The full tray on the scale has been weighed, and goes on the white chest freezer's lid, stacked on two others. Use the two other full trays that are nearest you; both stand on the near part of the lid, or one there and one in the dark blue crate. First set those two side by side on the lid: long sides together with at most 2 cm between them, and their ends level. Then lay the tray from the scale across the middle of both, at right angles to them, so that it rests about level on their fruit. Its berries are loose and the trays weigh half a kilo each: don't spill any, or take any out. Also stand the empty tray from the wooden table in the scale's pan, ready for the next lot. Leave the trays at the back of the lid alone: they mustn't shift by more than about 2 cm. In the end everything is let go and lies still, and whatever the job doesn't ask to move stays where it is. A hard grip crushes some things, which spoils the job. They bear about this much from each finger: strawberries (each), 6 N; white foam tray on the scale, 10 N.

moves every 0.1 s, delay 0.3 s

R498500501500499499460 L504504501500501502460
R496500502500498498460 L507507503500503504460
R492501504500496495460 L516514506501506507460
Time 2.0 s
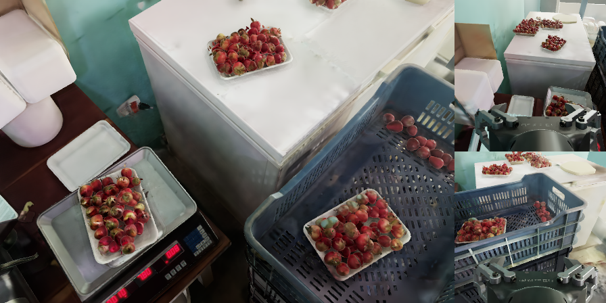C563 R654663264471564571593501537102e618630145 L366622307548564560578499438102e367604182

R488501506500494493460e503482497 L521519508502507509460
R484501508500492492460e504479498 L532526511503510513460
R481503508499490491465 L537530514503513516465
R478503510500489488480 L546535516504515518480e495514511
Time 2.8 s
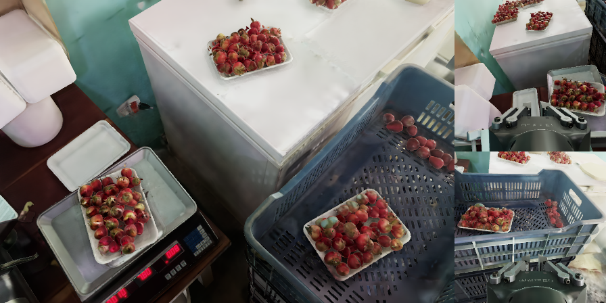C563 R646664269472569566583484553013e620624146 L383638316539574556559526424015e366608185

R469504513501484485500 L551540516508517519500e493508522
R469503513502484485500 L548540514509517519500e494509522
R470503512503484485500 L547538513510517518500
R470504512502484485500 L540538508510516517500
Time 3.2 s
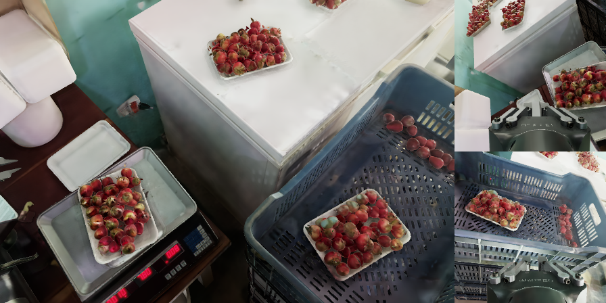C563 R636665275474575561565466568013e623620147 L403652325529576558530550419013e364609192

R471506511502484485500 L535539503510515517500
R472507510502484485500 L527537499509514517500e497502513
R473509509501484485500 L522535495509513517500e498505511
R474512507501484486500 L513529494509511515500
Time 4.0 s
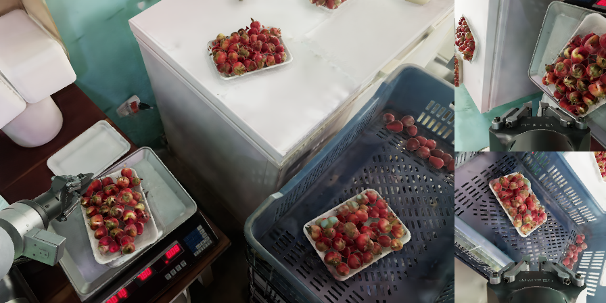C563 R618670286484582555510446583013e630616156 L427678331516567572466573440013e361609204

R480518500498485488500 L489517484506506515500
R483517499499487489500 L490514484505505514500
R485515498499488491500 L490514484504504513500
R488513498498490493500 L492510487504503510500e503507487
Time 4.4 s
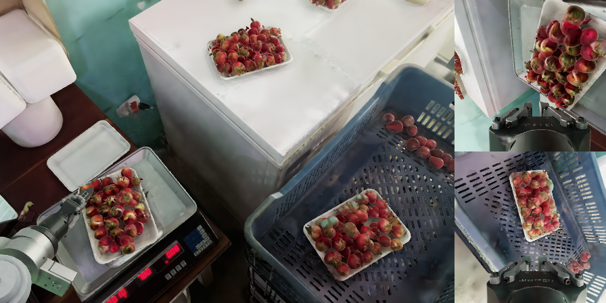C563 R611676288490585551481448583013e633613162 L425686325510561579442568455013e361608202

R490511499498492494500 L493509488502502508500e504512483
R493508498499495496500 L495506492501501505500
R494506498499496498500 L498503495501501504500
R496504499 L498501497e503507491
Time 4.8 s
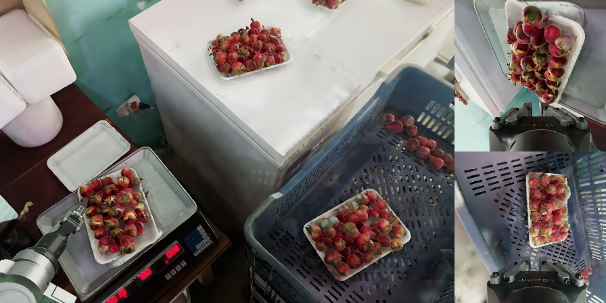C563 R607681289493587549462453580013e636611167 L421691320504556583428559463013e362607199

R498502499 L500502498e503508491
hold
hold
hold
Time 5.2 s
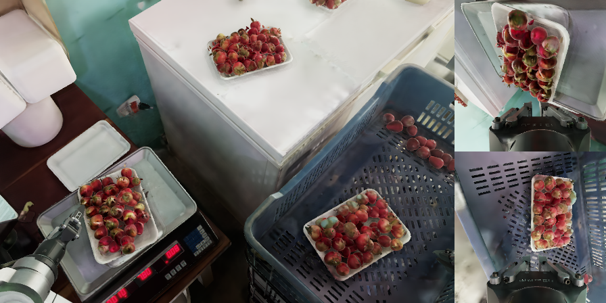C563 R605682289494588547457455578013e637611169 L420693318502555583425556464013e363610196

hold
R496504500
R494507500
R487514499
R482520499
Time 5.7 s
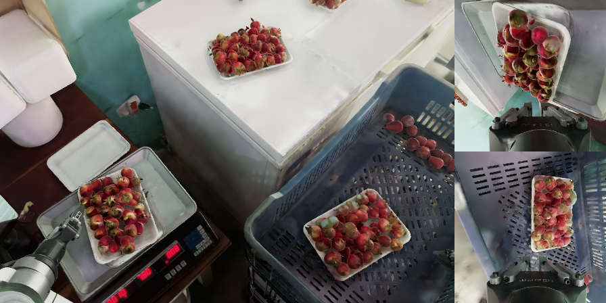C563 R605683289494588547457455578013e637611169 L420692318502555583425556464013e363610195

R475527498
R472531498
R471532497
R472531497
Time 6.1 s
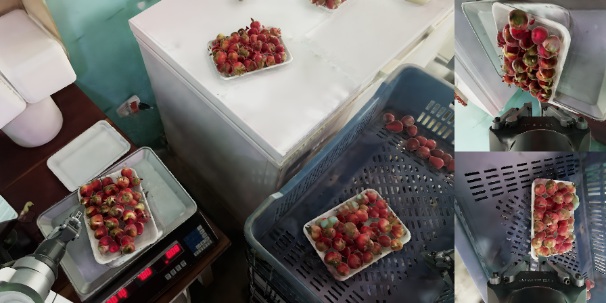C563 R600689289494588548457454578013e638610172 L420692318502555583425556464013e363611195

R477528498
R481525499
R488520502
R494517503
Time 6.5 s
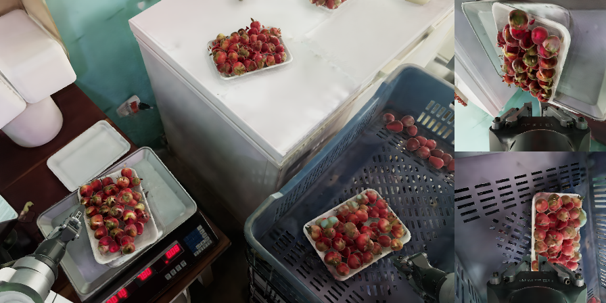C563 R590701290494588548457454578013e641608182 L420692318502555583425556464013e363611195

R498514505
R499513505
R501512504
R503514500e501495515
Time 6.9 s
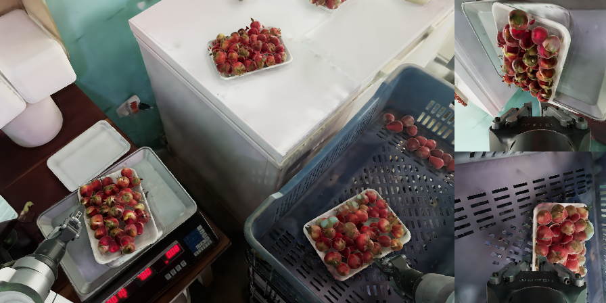C563 R585708291493588548457454578013e643608191 L420692318502555583425556464013e363611195

R504514498e501494513
R505514495497501498500
R504508497
hold
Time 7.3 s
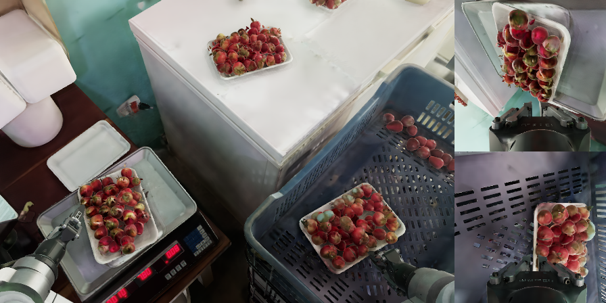C563 R584710294493587550456453576013e643608196 L420692318502555583425556464013e363611195

hold
hold
R502497498
R502494497
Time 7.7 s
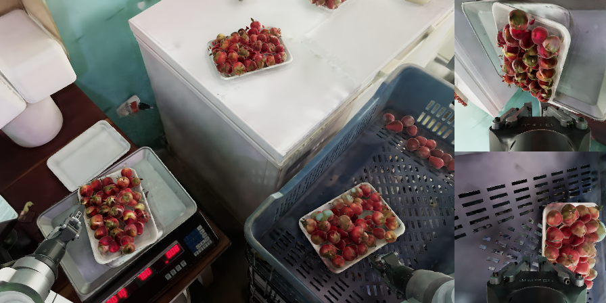C563 R584713293494588548456455578013e643607198 L420692318502555583425556464013e363611195

R503487498500499501500
R504483500
R510483509502499503500
R512486515501498504500
R516492519501499503500
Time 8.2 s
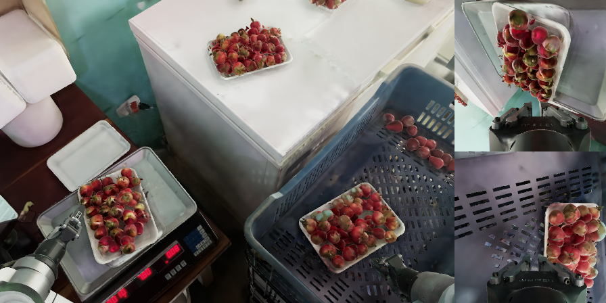C563 R586711291494588546456456578013e643607194 L420692318502555583425556464013e363611195

R513496520502499503500
R507503514
R503506511
R499509506
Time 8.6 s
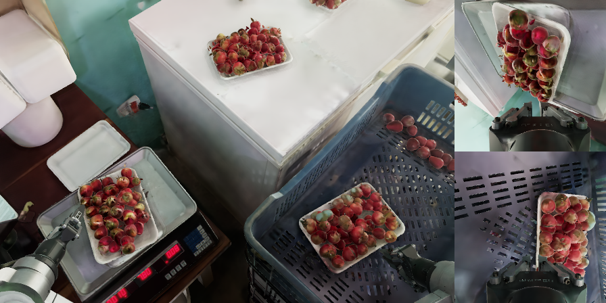C563 R590707296488587547456453576013e643608190 L420692318502555583425556464013e363611195

R499511505
R499511505
R498510505
R498508503
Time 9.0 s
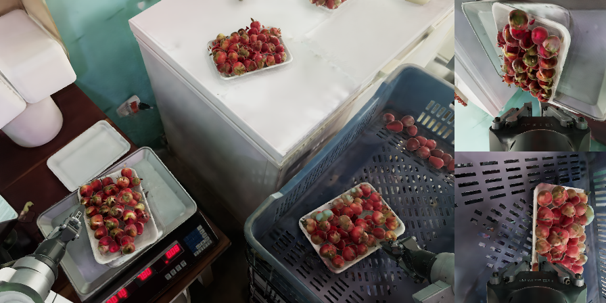C563 R591709300487587548456452575013e643607194 L420692318502555583425556464013e363611195

R499506502
R500504500
R501503499
R501502499
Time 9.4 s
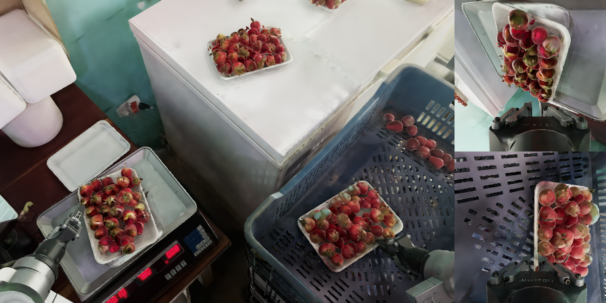C563 R590712302487587548456451575012e643607198 L420692318502555583425556464013e363611195

R501502499
R501502499
R501502499
R501502499
R501502499
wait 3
R500501499499500500488
R500501499499500500488
R501501498499500499494
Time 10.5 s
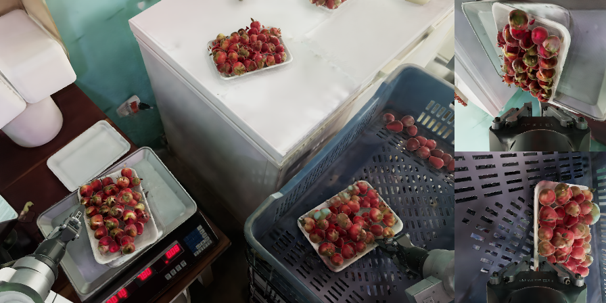C563 R590713303487587548456451575012e643607199 L420692318502555583425556464013e363611195

R502502497
R502502497
R501502497
R501502497
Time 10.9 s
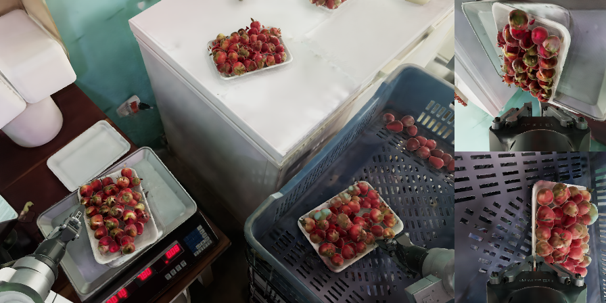C563 R590712303486586548456451575004e643607199 L420692318502555583425556464013e363611195

R501502497
R502502497
R502502497
R501502497
R501502497
R501502497
R502502497
R502502497
R501502497
R501502497
R501502497
R501502497
R501499497500500501497
R501497497502500501497
R501490498504500503497
R499484499506500504498
R498475502508500505498
R497468504509499506498
R497465507509499506498
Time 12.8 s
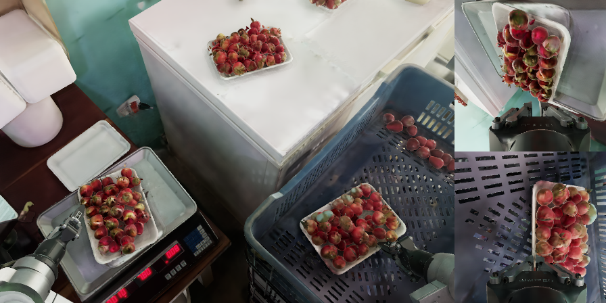C563 R591712301484585550458448574003e643607194 L420692318502555583425556464013e363611195

R497465509509499505498
R496471509507499503498
R496476508506500502498
R495482507504499501498
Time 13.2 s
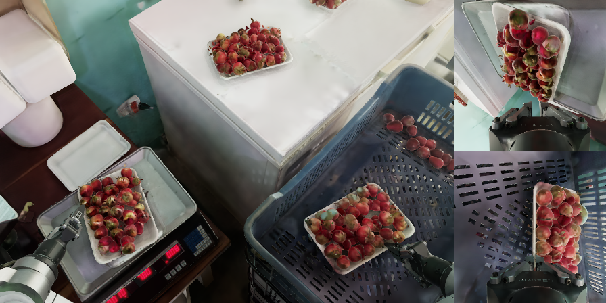C563 R591704300479580557462440570003e641609182 L420692318502555583425556464013e363611195

R495487506503499501498
R496489507503499501498
R496489507503499501498
R496489507503499500498
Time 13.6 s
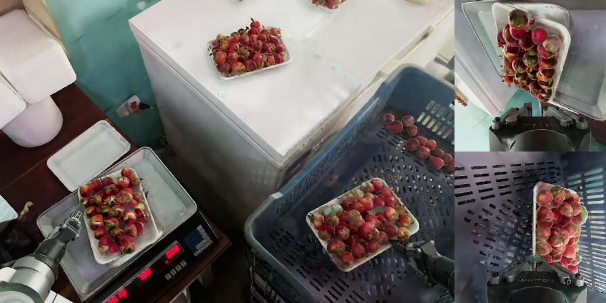C563 R591699300477577559463437568003e640610177 L420692318502555583425556464013e363611195

R497490508503500500498
R497493505
R498496502
R499497502
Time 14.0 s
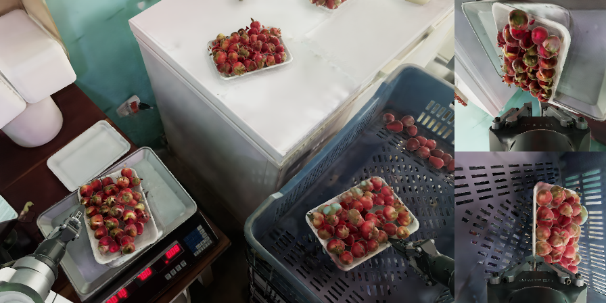C563 R590698301477577560463436567003e640610177 L420692318502555583425556464013e363611195

R499498501
hold
hold
hold
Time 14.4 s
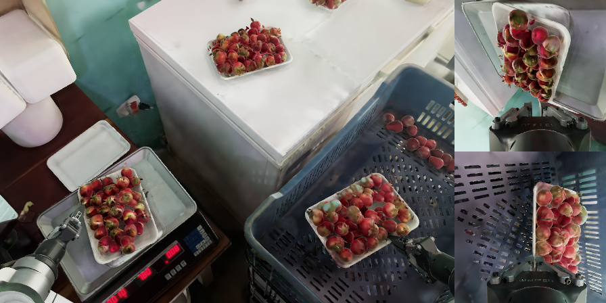C563 R590697302477576561463435567003e640610177 L420692318502555583425556464013e363611195

hold
R500496501
R500492501
R500484500501500501498
R500479499
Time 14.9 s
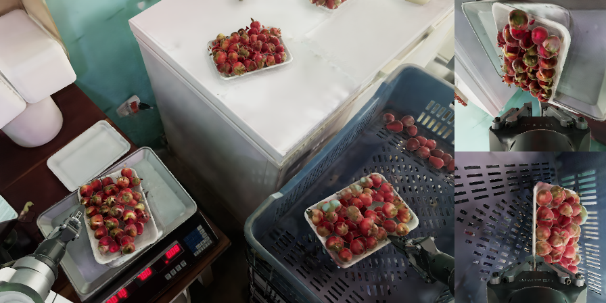C563 R590696302476576561463435566003e640610177 L420692318502555583425556464013e363611195

R500470501
R500464502501499501498
R498458504
R499456505
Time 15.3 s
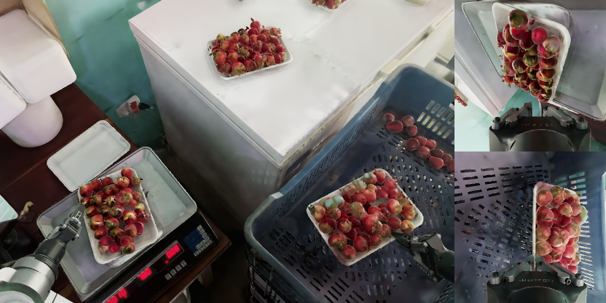C563 R590690302476575561464434566003e639611174 L420692318502555583425556464013e363611195

R495459511501501500498
R492465517
R487474523500502500498
R485480529500503500498
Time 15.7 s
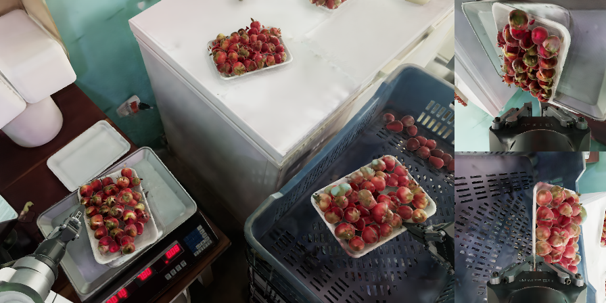C563 R589674303474575561465434566003e638613174 L420692318502555583425556464013e363611195

R482488536500503499498
R478494541500504499498
R475498544499504499498
R475503544498503499498
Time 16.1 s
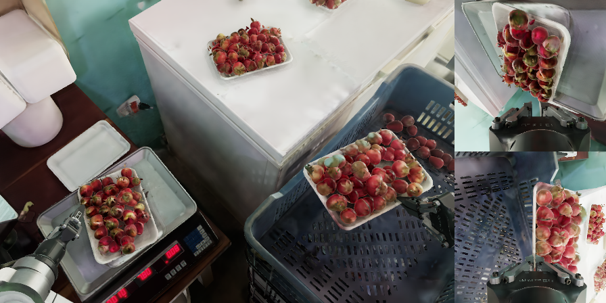C563 R583664313476574562468433567003e642608188 L420692318502555583425556464013e363611195

R475505546499503499498
R477506546499504499498
R477508545499504499498
R477510546500503499498
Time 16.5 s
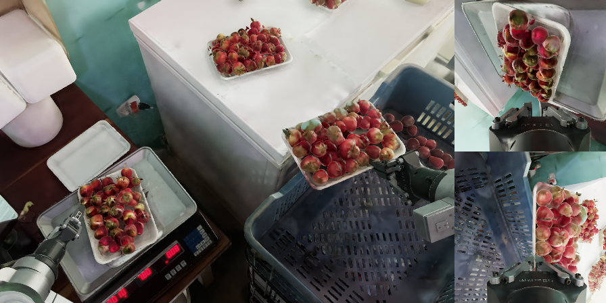C563 R572662331480575563471434569003e642599213 L420692318502555583425556464013e363611195

R477514546500503499498
R478516546499503499498
R480520543
R482522542500502500498
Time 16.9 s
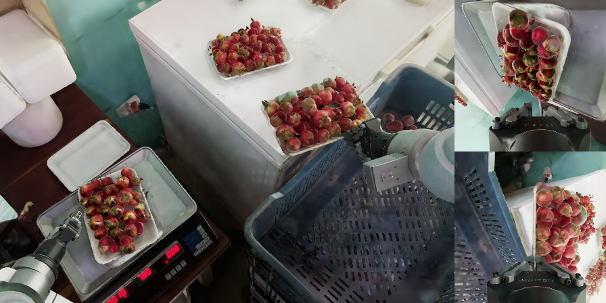C563 R562666348483576563473435571003e635595236 L420692318502555583425556464013e363611195

R484526537
R486528534500502500498
R489527529
R491526524
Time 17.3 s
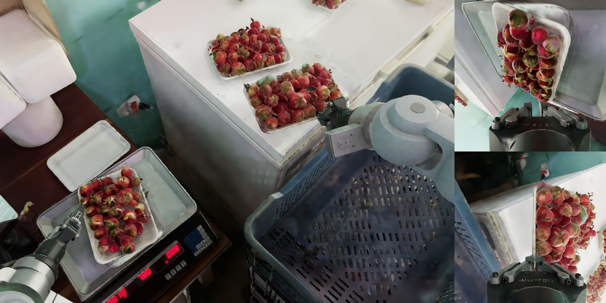C563 R553674365485576563475435572003e625597254 L420692318502555583425556464013e363611195

R494522518
R497519514
R500514510e490499509
R501511507e491496507
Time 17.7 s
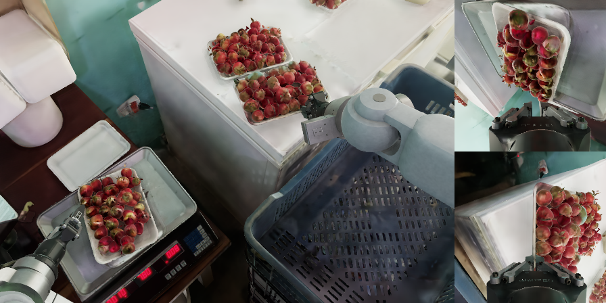C563 R547684375485576563476435572003e617601264 L420692318502555583425556464013e363611195

R503505504
R503500504
R503499503
R503499502
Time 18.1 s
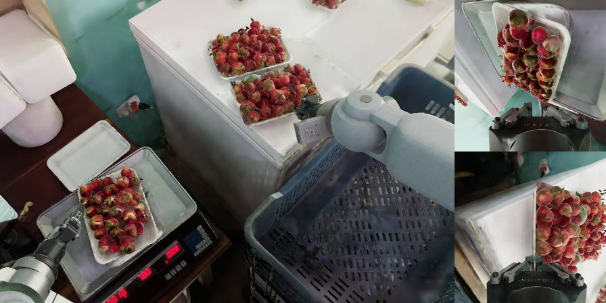C563 R546689378485576563476436573003e614603267 L420692318502555583425556464013e363611195

R503499502
R503500502
R502500502
R502500501
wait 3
